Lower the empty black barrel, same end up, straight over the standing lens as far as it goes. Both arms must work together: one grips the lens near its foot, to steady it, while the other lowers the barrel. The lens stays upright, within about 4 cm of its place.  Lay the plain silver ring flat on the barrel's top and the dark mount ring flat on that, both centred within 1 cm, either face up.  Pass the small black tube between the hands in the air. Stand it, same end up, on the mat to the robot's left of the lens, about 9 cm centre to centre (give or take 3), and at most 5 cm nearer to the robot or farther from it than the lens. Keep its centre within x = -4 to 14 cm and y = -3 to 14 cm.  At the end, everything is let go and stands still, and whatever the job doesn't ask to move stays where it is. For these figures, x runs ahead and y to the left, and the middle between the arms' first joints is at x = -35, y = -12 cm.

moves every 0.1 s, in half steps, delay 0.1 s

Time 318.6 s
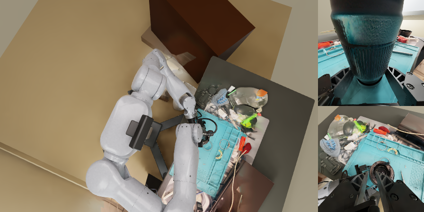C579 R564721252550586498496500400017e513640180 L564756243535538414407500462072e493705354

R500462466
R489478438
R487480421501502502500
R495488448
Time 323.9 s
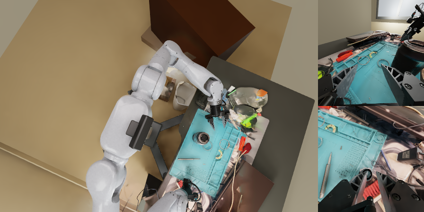C579 R547749173547588498496500400020e457652142 L591737259525541412404500473060e512693358

R496520501
R499516503
R499514503
R500512504
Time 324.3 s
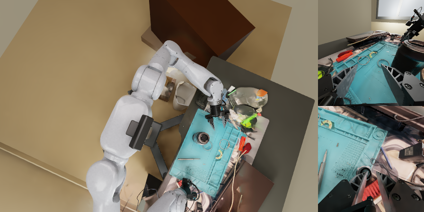C579 R546753172547588497495500400020e458653142 L591737259525541412404500473060e512693358

R500512504
R501512504
R501512502
R501508502
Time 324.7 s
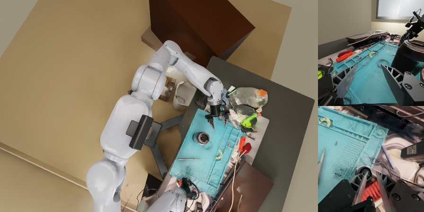C579 R546755173547588498495500400020e459653142 L591737259525541412404500473060e512693358

R499504503500500500480
R501502504500500500480
R500500504500498500492
hold
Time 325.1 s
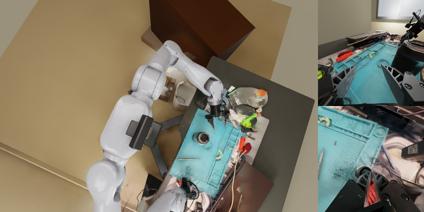C579 R546755173547588498495500400003e460654142 L591737259525541412404500473060e512693358

hold
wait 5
R501472502
R501442502
R507444497
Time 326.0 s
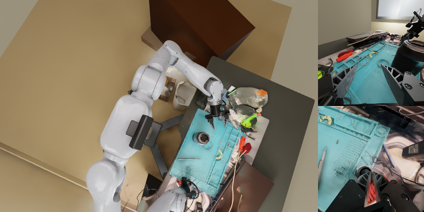C579 R545753174545589498497500400003e459653142 L591737259525541412404500473060e512693358

R530452510500496496498
R542456526501492497498
R552452534499488498498
R555464537499486498498
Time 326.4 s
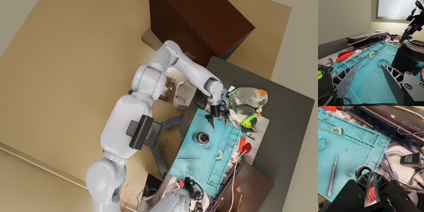C579 R550744177546589500500500400003e460650142 L591737259525541412404500473060e512693358

R562474543499484496498
R562480544499484498498
R560484550499484498498
R561486551499484498498
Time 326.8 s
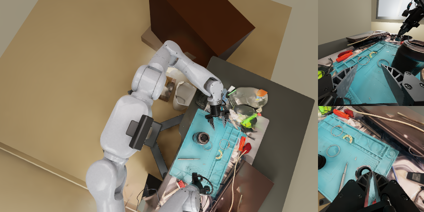C579 R561739185546589505511500401003e471647145 L591737259525541412404500473060e512693358

R557486553502484499498
R557486553502484499498
R556490556499484498498
R553492559499484498498
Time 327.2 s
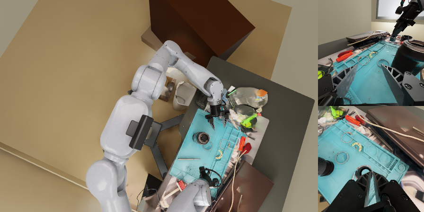C579 R572737195546588510522500402003e483646150 L591737259525541412404500473060e513693358

R549492560500484500498 L505500490500502500500
R549492560500484500498 L509502479
R550494562499484498498e550512534 L513498473500504500500
R548496563499484498498e549516537 L513498473
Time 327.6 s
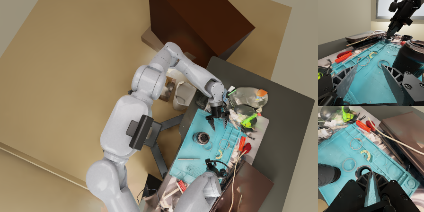C579 R581736206544589515532500405003e494646156 L592738256523541412403500474060e514695356

R545498566502484499498 L515496473500504500500
R545498566502484499498 L513498472
R545498566502486499498 L515498473502502499500
R542498563500486500498 L511500474
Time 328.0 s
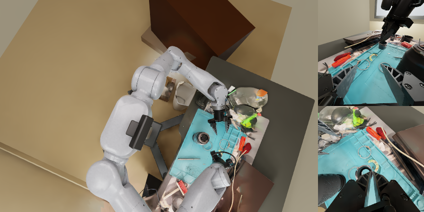C579 R589736218542588520543500410003e503648164 L594738251521542412403499477060e518698352

R537498556499488498498 L510498477500504500500
R530496544501490497498 L508498482
R523498536502492499498 L507498491
R522498528500494500498
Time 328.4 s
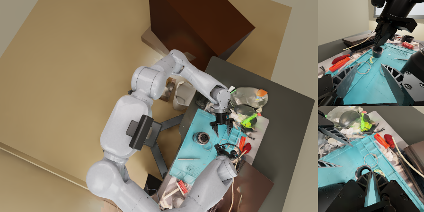C579 R596736228541588523550500413003e509649172 L596738247519542411402500479060e521699349

R518498525
R515496522502496499498
R511496517
R511496513500498500498
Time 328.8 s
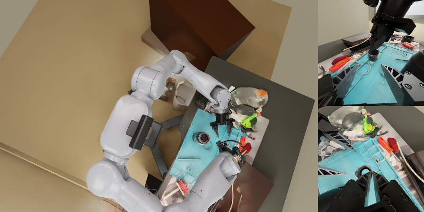C579 R598736232540588525553500415003e512650176 L596738247519542411402500478060e521699348

R509498512
R510498513501498497498
R509498512502496499498
R509496512e508490514
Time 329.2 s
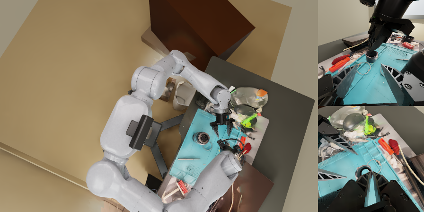C579 R600736234539588525554500416003e513650178 L596738247519542411402500478060e521699348

R507496508e507490512
R506496504
R504496500
R504496499
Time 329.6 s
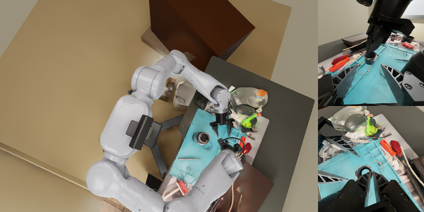C579 R600736235539588526555500416003e514649180 L596738247519542411402500478060e521700348

R504496499
R504496499
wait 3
L502500484
L506502472
L507500467
L506500476
L505500481
